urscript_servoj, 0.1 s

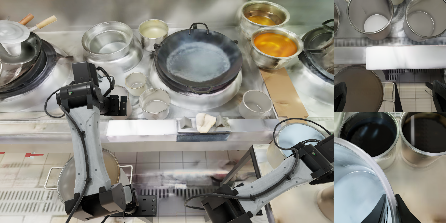R joints -65 52 55 -55 11 19, 76 -447 215, 9 -64 -76, -100 -7 -6, 11. L joints 13 77 99 -84 6 12, 276 255 308, 47 0 -88, 0 -100 0, 98. Camera -111 40 859, 56 2 -83, -1 -100 -3
servoj([-1.1298, 0.9019, 0.9622, -0.9550, 0.1923, 0.3235]) # right
rq_move(226) # right
servoj([0.2282, 1.3448, 1.7192, -1.4630, 0.1043, 0.2013]) # left
rq_move(0) # left

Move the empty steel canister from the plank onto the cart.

servoj([-1.1337, 0.9105, 0.8050, -0.8540, 0.2210, 0.3302]) # right
rq_move(255) # right
